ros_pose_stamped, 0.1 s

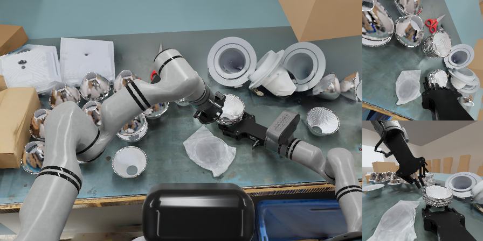R 476 -138 17, 63 71 -31, 74 -67 0, 56. L 447 -93 101, 30 -35 -89, 66 -59 46, 9. Camera -82 12 879, 55 -1 -84, -2 -100 0
right_pose: {position: {x: 0.4763, y: -0.1385, z: 0.0169}, orientation: {x: -0.739, y: -0.329, z: -0.537, w: 0.242}}
right_gripper: {position: 0.0565}
left_pose: {position: {x: 0.4470, y: -0.0929, z: 0.1007}, orientation: {x: 0.889, y: 0.391, z: 0.071, w: 0.227}}
left_gripper: {position: 0.0095}

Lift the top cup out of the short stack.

right_pose: {position: {x: 0.4763, y: -0.1385, z: 0.0170}, orientation: {x: -0.739, y: -0.329, z: -0.536, w: 0.241}}
right_gripper: {position: 0.0494}
left_pose: {position: {x: 0.4511, y: -0.0949, z: 0.0905}, orientation: {x: 0.889, y: 0.392, z: 0.071, w: 0.227}}
left_gripper: {position: 0.0090}
